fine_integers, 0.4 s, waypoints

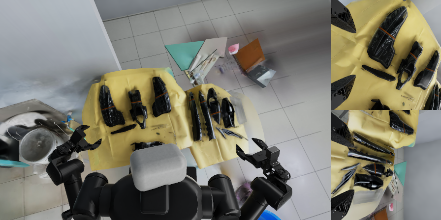R 270 -448 168, 76 31 -57, 36 -93 -2, 92. L 318 375 120, 59 -35 -73, -68 -71 -20, 92. Camera 69 -32 1204, 34 1 -94, 1 -100 0
26982,-44786,16816,-25883,-4693,-13407,9240,31836,37523,11979,25945,-11537,11138,9240

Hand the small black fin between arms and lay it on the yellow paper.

26982,-44786,16816,-25883,-4693,-13407,9240,32703,28702,6706,24113,-18038,7973,9240
